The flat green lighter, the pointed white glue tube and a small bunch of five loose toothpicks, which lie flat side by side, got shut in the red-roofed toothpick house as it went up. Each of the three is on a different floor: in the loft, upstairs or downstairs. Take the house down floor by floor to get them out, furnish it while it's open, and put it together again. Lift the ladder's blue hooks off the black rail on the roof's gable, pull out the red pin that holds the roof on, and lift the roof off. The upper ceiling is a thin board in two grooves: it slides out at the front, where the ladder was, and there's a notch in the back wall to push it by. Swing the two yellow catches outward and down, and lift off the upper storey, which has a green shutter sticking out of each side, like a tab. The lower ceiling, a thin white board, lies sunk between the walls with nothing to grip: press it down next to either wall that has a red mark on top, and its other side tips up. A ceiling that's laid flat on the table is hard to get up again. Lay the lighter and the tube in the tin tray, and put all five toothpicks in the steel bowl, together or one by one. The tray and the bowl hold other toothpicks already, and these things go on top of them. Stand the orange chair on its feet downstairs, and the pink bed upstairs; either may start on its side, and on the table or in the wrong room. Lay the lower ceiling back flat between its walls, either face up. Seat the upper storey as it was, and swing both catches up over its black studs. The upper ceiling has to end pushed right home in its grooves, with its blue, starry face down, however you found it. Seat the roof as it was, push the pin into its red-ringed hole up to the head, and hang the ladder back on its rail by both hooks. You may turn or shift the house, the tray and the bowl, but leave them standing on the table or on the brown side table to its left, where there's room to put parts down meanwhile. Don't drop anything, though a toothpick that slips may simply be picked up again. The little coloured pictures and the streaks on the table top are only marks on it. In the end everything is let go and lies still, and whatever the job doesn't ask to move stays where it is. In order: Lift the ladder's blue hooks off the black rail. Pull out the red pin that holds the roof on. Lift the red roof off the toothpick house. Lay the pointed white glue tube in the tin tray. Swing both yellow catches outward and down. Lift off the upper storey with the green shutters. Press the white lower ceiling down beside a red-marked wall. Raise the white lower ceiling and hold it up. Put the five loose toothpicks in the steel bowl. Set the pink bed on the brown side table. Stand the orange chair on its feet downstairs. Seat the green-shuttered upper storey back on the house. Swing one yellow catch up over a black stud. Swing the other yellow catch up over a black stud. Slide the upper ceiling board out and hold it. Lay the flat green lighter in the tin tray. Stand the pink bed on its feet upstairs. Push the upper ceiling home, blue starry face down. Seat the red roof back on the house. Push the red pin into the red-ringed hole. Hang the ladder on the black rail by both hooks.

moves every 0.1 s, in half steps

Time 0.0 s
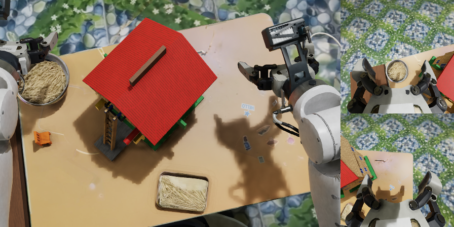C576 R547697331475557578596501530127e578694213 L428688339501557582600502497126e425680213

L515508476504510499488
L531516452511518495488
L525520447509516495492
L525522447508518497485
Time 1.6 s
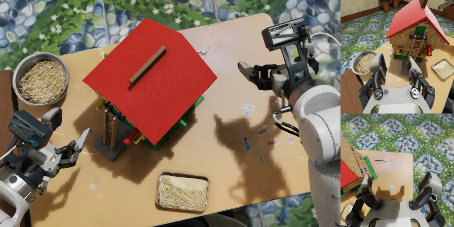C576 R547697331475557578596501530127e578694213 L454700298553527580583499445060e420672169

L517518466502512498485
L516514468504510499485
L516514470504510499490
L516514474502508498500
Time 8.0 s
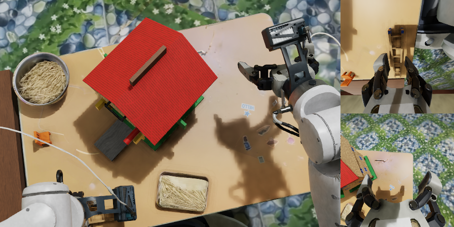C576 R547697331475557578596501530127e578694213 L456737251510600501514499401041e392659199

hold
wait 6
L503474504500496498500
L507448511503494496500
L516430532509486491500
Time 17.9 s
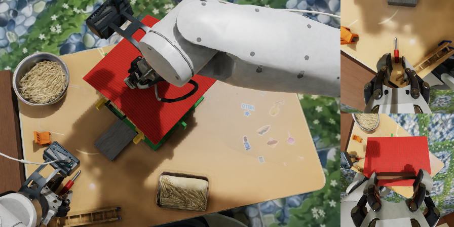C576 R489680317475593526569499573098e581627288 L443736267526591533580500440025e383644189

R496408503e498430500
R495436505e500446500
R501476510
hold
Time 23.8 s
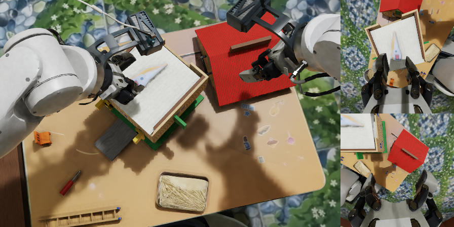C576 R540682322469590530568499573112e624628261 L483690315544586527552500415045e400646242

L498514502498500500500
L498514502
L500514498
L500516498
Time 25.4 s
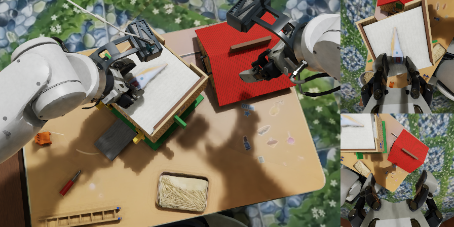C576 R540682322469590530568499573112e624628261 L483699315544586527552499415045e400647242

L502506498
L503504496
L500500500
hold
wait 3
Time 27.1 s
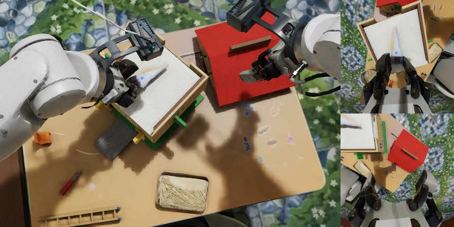C576 R540682322469590530568499573112e624628261 L483696314544586525552498415030e400646242

L499464506
L499484504
L498496502
L498496502
L498496502
L498496502
hold
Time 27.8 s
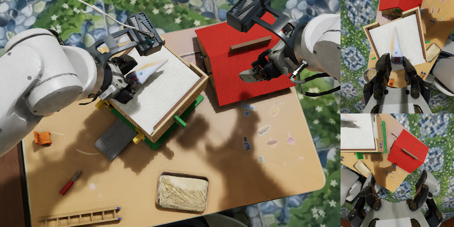C576 R540682322469590530568499573112e624628261 L483692315544586526552499415030e400644243

hold
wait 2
L520500442499518504490
L540500382499538508490
L552510353497550510490
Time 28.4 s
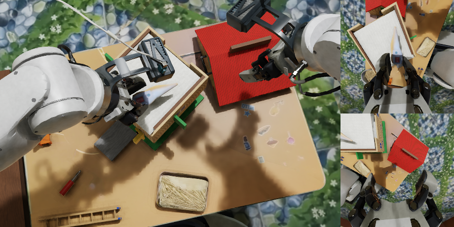C576 R540682322469590530568499573112e624628261 L488691300545588519537501407030e398644241

L547514355497548510490
L541538370497542508490
L538560382497538508490
L532594397497532508490e510526489
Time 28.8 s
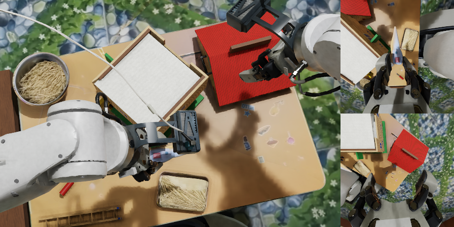C576 R540682322469590530568499573112e624628261 L495700277543590506510502401030e398647238

L530614411497526506490e514534486
L523632416493522505490
L523640420493522505490
L511588447494514503490
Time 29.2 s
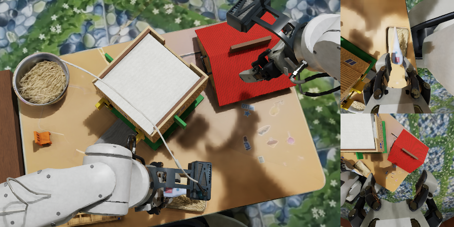C576 R540682322469590530568499573112e624628261 L500723263540592499494501400030e402655236

L504532472494504501490
L503504496
L502504498
L500502498
L500502498
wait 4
L500522498
L501542496
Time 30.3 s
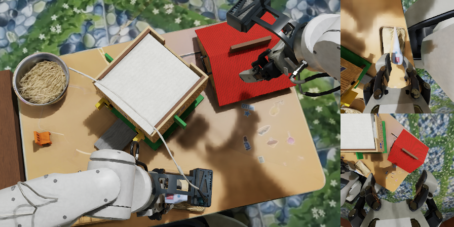C576 R540682322469590530568499573112e624628261 L501728261540592498494501400030e403656235

L499540492
L499524494
L500512498
L500510500
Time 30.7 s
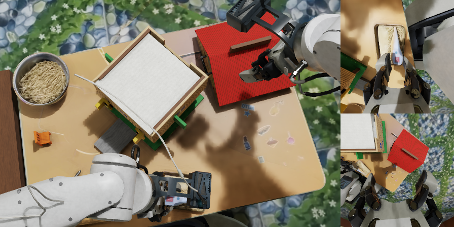C576 R540682322469590530568499573112e624628261 L500732261540592498494500400030e403658234

L500506500500500500514
L500502498500500500509
L500500498500500500506
hold
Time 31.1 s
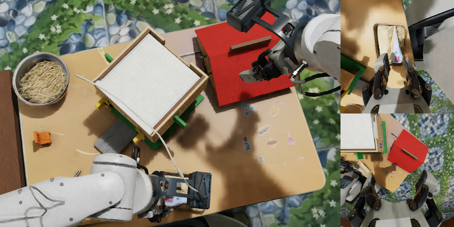C576 R540682322469590530568499573112e624628261 L500733261540592498494500400039e403658234

hold
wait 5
L491472505500496498500
L483446508503492494500
L464444526508482485505
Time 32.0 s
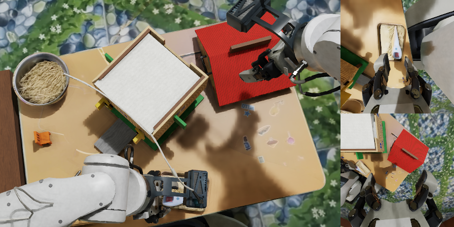C576 R540682322469590530568499573112e624628261 L498727261544590500498501400039e399655231

L451460532511474477505
L436474538512466473508
L434476540512462469506
L431478551514456468508
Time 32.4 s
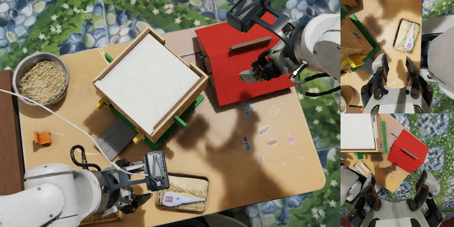C576 R540682322469590530568499573112e624628261 L489721269558580518520508402047e388648218

L432478558515450464505
L431480567515448462507
L428482573515448460505
L427482579517448460507
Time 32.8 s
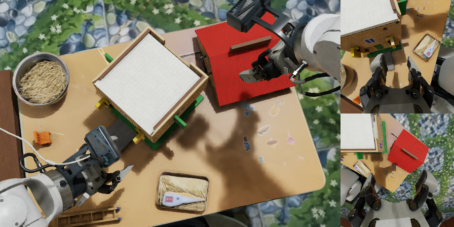C576 R540682322469590530568499573112e624628261 L475713285566553553560506420056e382642205

L425484579515448462500
L452494544509470479500
L482504512503492496500e504510486
Le503508492
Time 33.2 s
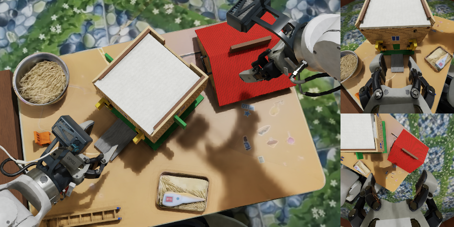C576 R540682322469590530568499573112e624628261 L467712292561541567573501432059e382643202

L499500504
hold
hold
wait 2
R470522470514500516479 L514500520
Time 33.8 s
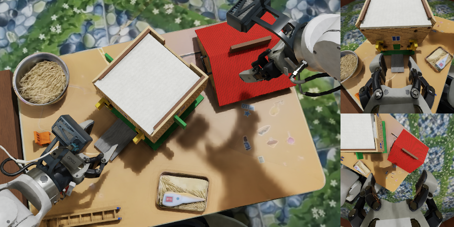C576 R540682322469590530568499573112e624628261 L467712293561541567574501432059e382644201

R440544438528500530479 L530502536
R430564406528498532464 L531498538
R430564404526496534476 L526498532500500498500
R430566404526496534464 L515502520500498500523
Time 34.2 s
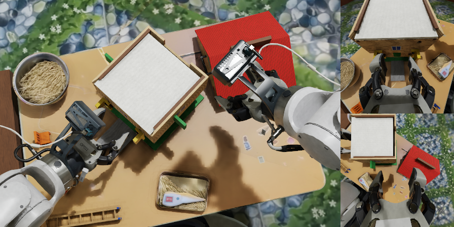C576 R525691309447567553569497572066e629635251 L473713299561541567574501432063e386649206

R430568404526498534476 L511504511500500500523
R428570400524496533465 L507506507500500500537
R428570400524496533476 L507506507500500500526
R460552434510498517486e480560499 L507506505500500500537
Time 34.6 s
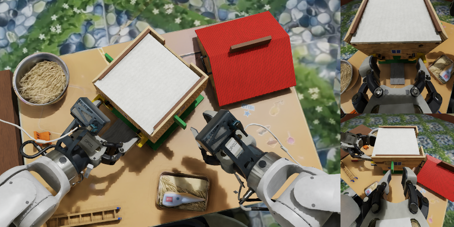C576 R511702293434541563569499573027e627645250 L475714301561541567574500432106e387651208

R492532469e495526489 L506506503500500500524
L504512501500500500514
L504516499
L503518496
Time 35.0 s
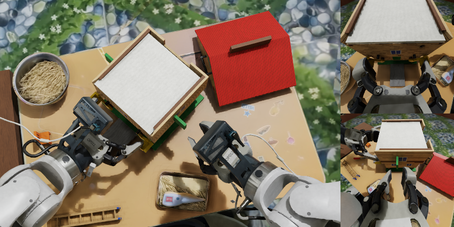C576 R510704291433541562568500573026e626648249 L476715302561541567574501432125e388653208

L499518492
L488510480498500502480
L479502473498500502480
L472492470500500500464
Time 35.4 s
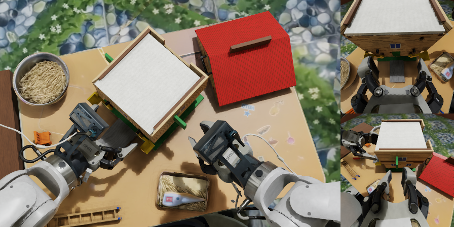C576 R510704291434541563568500573026e626648249 L473716299561541567574501432102e387651206

L468488468500500500475
L466488467500500500462
L468484468500500500474
L481492479498500500485
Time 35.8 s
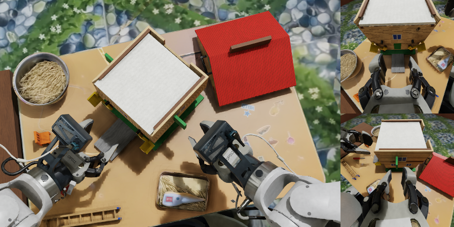C576 R510704291434541563568500573026e626648249 L467714293561541568574501433061e383645202

L495496491
hold
hold
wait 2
R484508514
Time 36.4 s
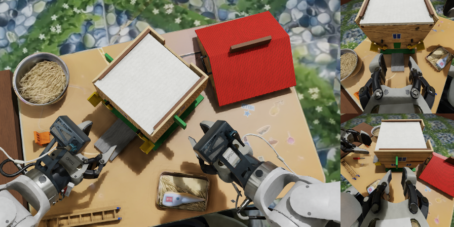C576 R510704292434541563568500573026e625649250 L466713292561541567574500433060e382644201

R470514530502500502500
R468514532
R472514529
R477510519
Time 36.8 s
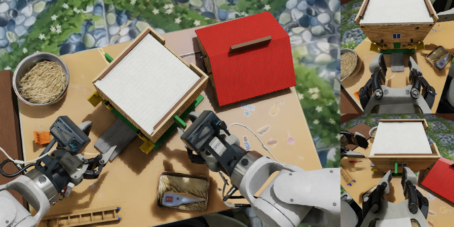C576 R505708297433540563568500573026e621653254 L466713292561541567574500433060e382644201

R484506512
R491502507
R493502505
R496500503500500500475
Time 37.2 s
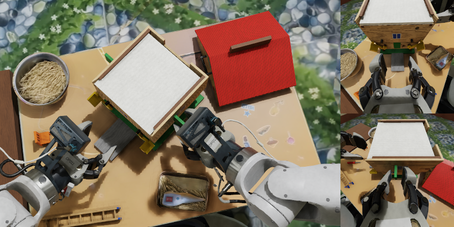C576 R503708298433540563568499573026e619654256 L466713292561542567574500433060e382644201

R496500501500500500475
R498498500500500500487
R498498500500500500495
R498498500500500500495
R498498500500500500495e501506494
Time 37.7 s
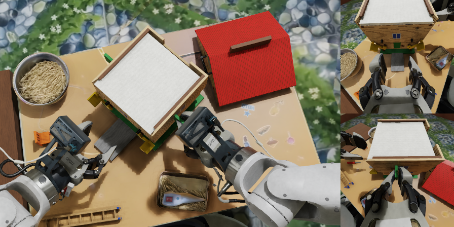C576 R503708299433540563568499573006e619654256 L466713292561542567574500433060e382644201

R498486500e505502493
R500474500
R500450500
R498432502
